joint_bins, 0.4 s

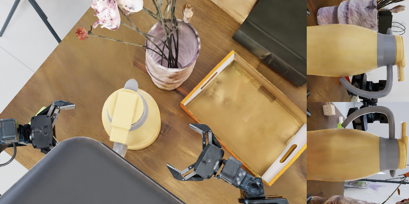R joints 6 -38 41 -96 -17 -20 54, 225 -11 142, -10 98 -16, 100 10 0, 107. L joints 62 22 3 -99 12 -47 -36, 120 197 140, 71 -69 -15, -70 -72 0, 107. Camera 162 6 902, 15 11 -98, 59 -81 0

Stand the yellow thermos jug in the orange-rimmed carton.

126 134 131 127 133 134 125 255 124 126 126 120 123 139 132 254
